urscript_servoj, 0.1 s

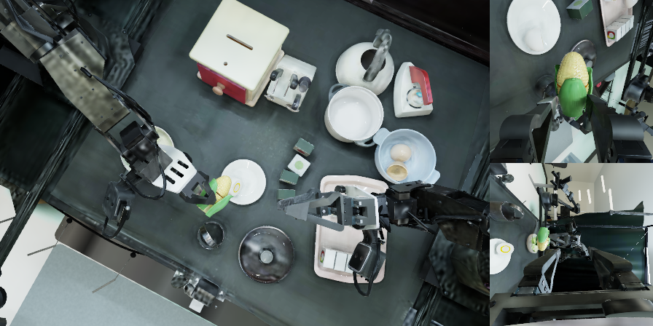R joints -5 3 55 -39 -70 -76, -91 -56 220, -53 84 8, -2 -11 99, 58. L joints -21 -9 43 2 12 76, -140 84 141, -25 -64 -72, -6 -73 68, 32. Camera -114 17 717, 10 5 -99, 46 -89 0
servoj([-0.0834, 0.0597, 0.9579, -0.6753, -1.2212, -1.3213]) # right
rq_move(6) # right
servoj([-0.3696, -0.1496, 0.7559, 0.0385, 0.2009, 1.3183]) # left
rq_move(120) # left

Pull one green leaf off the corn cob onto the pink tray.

servoj([-0.1509, 0.0336, 1.0060, -0.7636, -1.2808, -1.4504]) # right
rq_move(7) # right
servoj([-0.2570, -0.0840, 0.7761, 0.0849, -0.1923, 1.4475]) # left
rq_move(255) # left
